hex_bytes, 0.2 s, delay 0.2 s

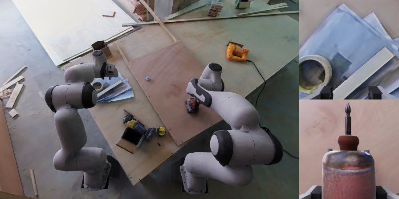R 357 951 534, 0 100 -1, 99 0 12, 53. L -325 1091 747, -1 100 -1, 100 1 -2, 42. Camera 1224, 2 89 45, 100 -2 0

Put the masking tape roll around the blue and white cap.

800800800800800800D957C96CB86C800800800716
